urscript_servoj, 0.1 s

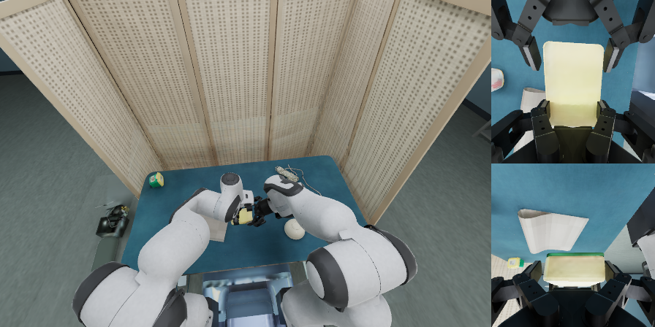R joints 16 -11 -7 -154 70 126 1, 376 -43 198, 0 79 -62, -100 1 1, 85. L joints -4 -14 -29 -145 -9 133 19, 372 13 209, 0 0 -100, -100 0 0, 57. Camera -50 -19 1123, 64 -4 -77, -10 -100 -3
servoj([0.2753, -0.1896, -0.1269, -2.6957, 1.2196, 2.1947, 0.0237]) # right
rq_move(1) # right
servoj([-0.0627, -0.2370, -0.5050, -2.5275, -0.1559, 2.3149, 0.3325]) # left
rq_move(85) # left

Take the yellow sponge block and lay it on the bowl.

servoj([0.2753, -0.1896, -0.1269, -2.6957, 1.2196, 2.1935, 0.0237]) # right
rq_move(12) # right
rq_move(205) # left
